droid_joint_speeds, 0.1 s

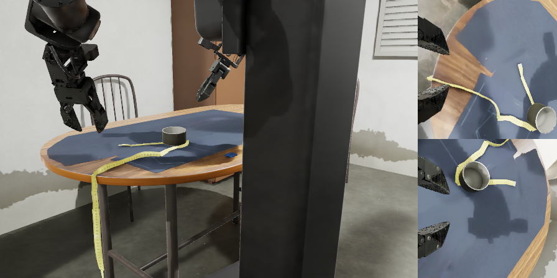R joints 9 -24 7 -117 29 40 68, 375 -184 150, 29 49 -82, 89 -46 3, 50. L joints 48 40 9 -135 0 45 -31, 231 288 116, 37 -29 -88, -70 -71 -6, 53. Camera -678 561 329, 77 -58 -25, -60 -80 0

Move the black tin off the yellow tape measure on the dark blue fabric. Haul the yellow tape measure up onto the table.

[-0.38, 0.20, 0.68, 0.36, 0.25, 0.03, -0.10, 0.58, -0.61, 0.30, -0.79, 0.31, -0.17, 0.24, -0.07, 0.49]
